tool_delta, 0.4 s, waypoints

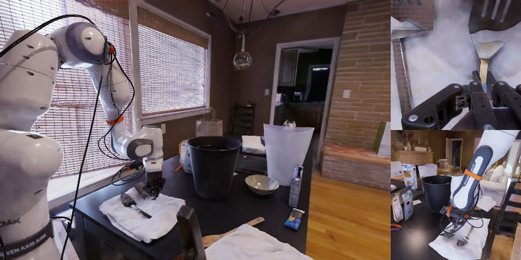R -183 498 802, 0 100 0, 51 0 86, 12. Camera 524, 0 20 98, 100 -1 0

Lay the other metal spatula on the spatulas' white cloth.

R500498499500500500488
